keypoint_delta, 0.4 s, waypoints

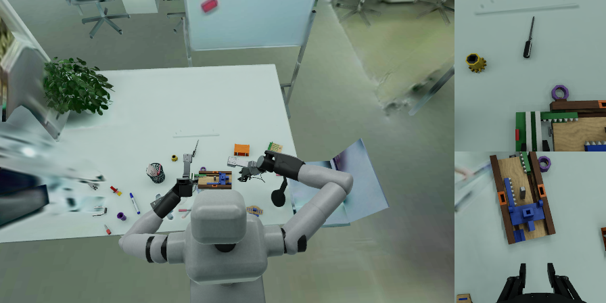R 72 1239 592, -40 90 19, 25 -9 96, 31. L -202 1296 586, -1 87 49, 100 2 0, 24. Camera 1345, 0 86 52, 100 0 0

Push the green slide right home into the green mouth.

R500500500499500496501500504 L516501499481500499529501499
